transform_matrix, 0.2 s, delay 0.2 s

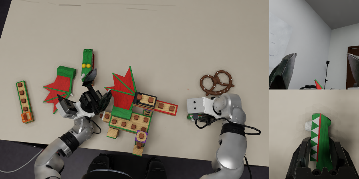R 307 -241 22, -2 28 -96, 100 9 1, 27. L 326 84 242, 49 -39 78, -77 -61 18, 77. Camera 99 -30 919, 30 3 -95, 9 -100 0
right matrix: -0.092 0.996 -0.021 0.307 0.957 0.094 0.275 -0.241 0.276 0.005 -0.961 0.022; gripper: 0.027
left matrix: -0.410 -0.772 0.486 0.326 0.691 -0.611 -0.387 0.084 0.596 0.176 0.784 0.242; gripper: 0.077

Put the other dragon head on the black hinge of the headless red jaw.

right matrix: -0.162 0.987 0.005 0.308 0.955 0.156 0.251 -0.239 0.247 0.046 -0.968 0.061; gripper: 0.000
left matrix: -0.392 -0.778 0.491 0.326 0.677 -0.605 -0.419 0.080 0.623 0.168 0.764 0.243
